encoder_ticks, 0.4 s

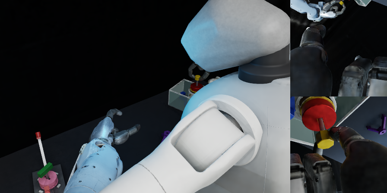R joints 76 -76 14 85 -111 19 24, 472 -380 171, 1 16 -99, -100 -9 -2, 21, tips -52 -78 196, -48 -106 197, -27 -76 98, -7 -80 92, 11 -87 83. L joints 30 -80 36 121 -67 -19 13, 365 129 232, 9 -91 -39, 100 8 4, 75, tips -59 54 199, -59 143 200, -22 76 100, -3 78 94, 16 85 83. Camera -194 547 797, 63 -56 -55, -66 -75 0
2913,1184,2206,3013,783,2263,2318,21,-52,-78,196,-48,-106,197,-27,-76,98,-7,-80,92,11,-87,83,2387,1133,2454,3428,1287,1829,2196,75,-59,54,199,-59,143,200,-22,76,100,-3,78,94,16,85,83

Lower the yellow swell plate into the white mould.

2905,1187,2202,3007,785,2249,2319,5,-52,-78,196,-48,-106,197,-27,-76,98,-7,-80,92,11,-87,83,2387,1133,2454,3428,1287,1829,2196,77,-59,55,199,-59,143,200,-22,76,100,-3,78,94,16,85,83
